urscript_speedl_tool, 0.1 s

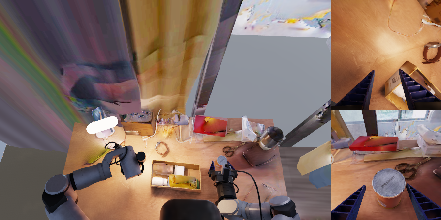R 300 1284 344, 2 36 93, 100 2 -3, 81. L -154 1203 303, -7 97 22, 74 -10 67, 52. Camera 1328, 0 89 46, 100 0 0

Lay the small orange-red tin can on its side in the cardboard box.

speedl(in_tool([0.016, -0.010, 0.025, 0.03, -0.05, -0.03]), a=5) # right
rq_move(91) # right
speedl(in_tool([0.000, 0.000, 0.000, 0.00, 0.00, 0.00]), a=5) # left
rq_move(130) # left
